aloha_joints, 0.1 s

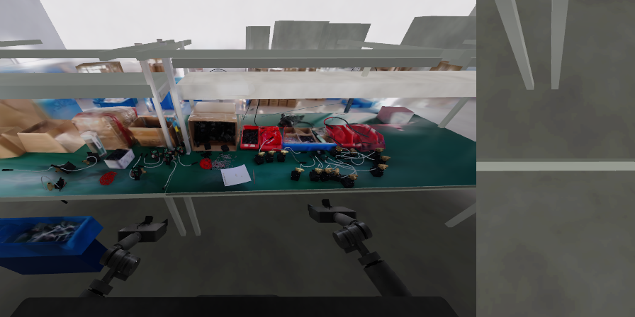R joints 111 -89 72 79 -10 -52 -158, 541 -400 104, 75 -1 -66, 0 -100 1, 82. L joints -80 -91 107 -99 21 43 -25, 489 389 55, 76 -2 -65, 0 -100 3, 82. Torso joints 59. Base. Camera 71 -2 787, 78 0 -62, 0 -100 0
[-1.396, -1.591, 1.861, -1.728, 0.362, 0.746, -0.430, 1.00, 1.932, -1.560, 1.258, 1.372, -0.179, -0.913, -2.759, 1.00, 0.059, 0.000, 0.000, 0.000]

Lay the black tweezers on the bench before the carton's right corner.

[-1.396, -1.591, 1.861, -1.726, 0.366, 0.744, -0.431, 1.00, 1.932, -1.559, 1.258, 1.374, -0.178, -0.915, -2.759, 1.00, 0.059, 0.000, 0.000, 0.000]
